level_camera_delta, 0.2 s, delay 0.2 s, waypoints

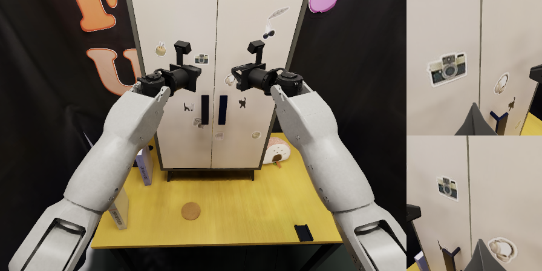R 106 269 669, -60 10 80, 80 0 60, 0. L -14 270 667, 58 10 81, 81 0 -58, 0. Base. Camera 975, 0 64 77, 100 0 0

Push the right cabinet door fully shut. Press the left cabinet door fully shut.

R502486493502500501500 L499488493502501500500 B500500501
